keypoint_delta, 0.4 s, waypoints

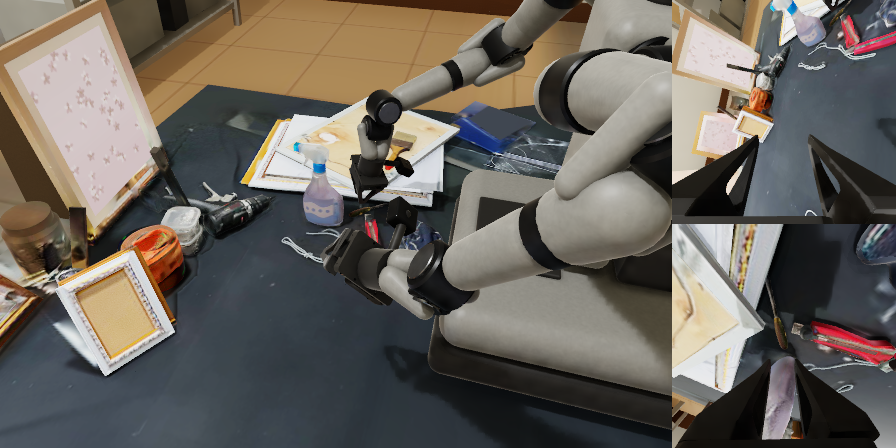R 61 741 998, -18 97 16, 26 20 -94, 29. L 8 543 556, -50 55 67, 72 69 -3, 60. Camera 814, 0 64 77, 100 0 0

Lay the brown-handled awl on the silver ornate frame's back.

R483552513502503491499499499 L500500500497497500503503500
